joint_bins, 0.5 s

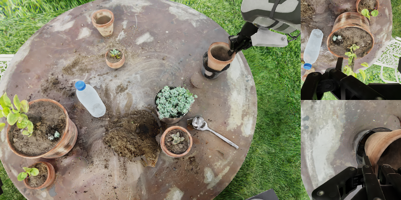R joints -14 25 -6 -104 19 124 -22, 610 -473 144, 3 23 -97, 18 96 23, 12. L joints 4 -64 8 -161 3 126 6, 344 366 389, 48 -1 -88, -2 100 -2, 89. Camera 220 34 841, 39 -14 -91, -34 -94 0

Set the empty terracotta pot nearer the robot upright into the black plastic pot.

129 130 128 127 128 132 128 97 128 128 128 128 128 128 128 255
